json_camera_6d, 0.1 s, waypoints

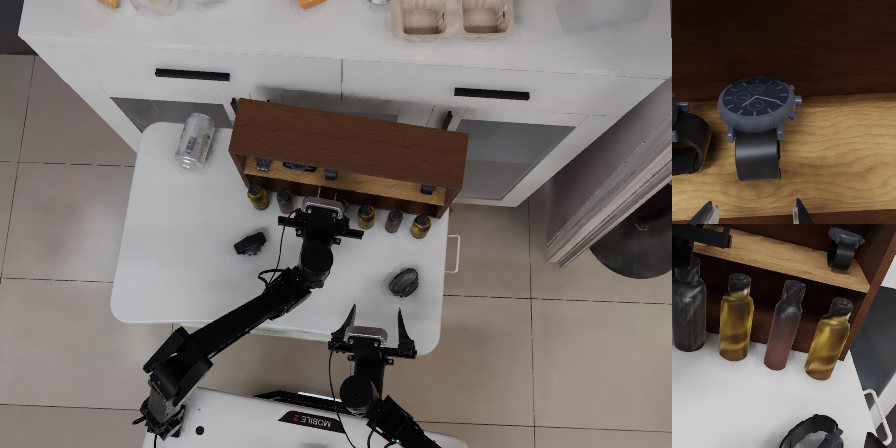R 80 173 1252, 15 -90 42, 98 7 -19, 87. L -18 -59 1287, 18 -89 42, 98 18 -2, 35. Camera 1394, 0 -22 -98
{"right": {"position": [0.080, 0.173, 1.252], "rotation": [-0.144, -0.439, -0.887, 0.979, 0.070, -0.194], "gripper": 0.087}, "left": {"position": [-0.018, -0.059, 1.287], "rotation": [0.058, -0.419, -0.906, 0.983, 0.185, -0.023], "gripper": 0.035}}

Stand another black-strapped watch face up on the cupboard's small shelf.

{"right": {"position": [0.088, 0.169, 1.259], "rotation": [0.077, -0.461, -0.884, 0.948, 0.309, -0.079], "gripper": 0.087}, "left": {"position": [-0.048, -0.029, 1.280], "rotation": [0.172, -0.516, -0.839, 0.959, 0.282, 0.023], "gripper": 0.036}}
